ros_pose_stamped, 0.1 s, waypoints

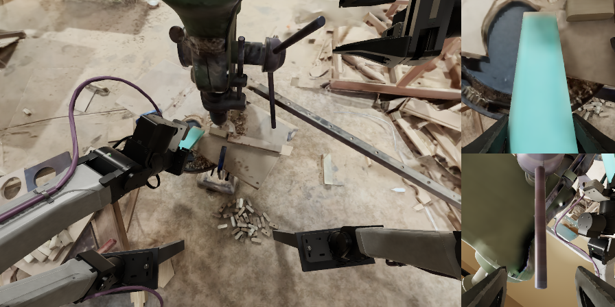R 313 -185 442, 38 82 -43, -82 8 -57, 50. L 293 121 97, 46 -19 -87, -43 -90 -3, 43. Camera 86 -7 614, 34 -4 -94, -10 -100 1
right_pose: {position: {x: 0.3130, y: -0.1851, z: 0.4420}, orientation: {x: -0.666, y: 0.520, z: 0.119, w: 0.521}}
right_gripper: {position: 0.0499}
left_pose: {position: {x: 0.2930, y: 0.1212, z: 0.0975}, orientation: {x: 0.942, y: -0.215, z: 0.253, w: 0.042}}
left_gripper: {position: 0.0433}

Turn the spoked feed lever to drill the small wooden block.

right_pose: {position: {x: 0.3138, y: -0.1855, z: 0.4418}, orientation: {x: -0.664, y: 0.522, z: 0.121, w: 0.522}}
left_pose: {position: {x: 0.2958, y: 0.1135, z: 0.1000}, orientation: {x: 0.941, y: -0.217, z: 0.254, w: 0.053}}
left_gripper: {position: 0.0321}
